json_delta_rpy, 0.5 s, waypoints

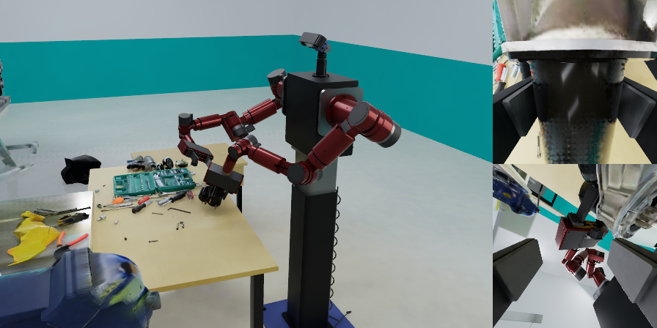R 488 -140 198, -7 98 -18, -86 -16 -48, 67. L 456 -32 92, 11 -55 -83, -85 38 -37, 62. Camera 941 1681 872, -32 -88 -34, -94 34 0

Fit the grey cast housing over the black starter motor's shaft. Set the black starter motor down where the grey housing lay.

{"right": {"position": {"x": -0.1, "y": 0.2, "z": 0.0}, "rotation": {"roll": 0.1, "pitch": 0.0, "yaw": 0.0}}, "left": {"position": {"x": 6.4, "y": -16.2, "z": -19.0}, "rotation": {"roll": 2.5, "pitch": -9.8, "yaw": 0.3}, "grip": 0.27}}
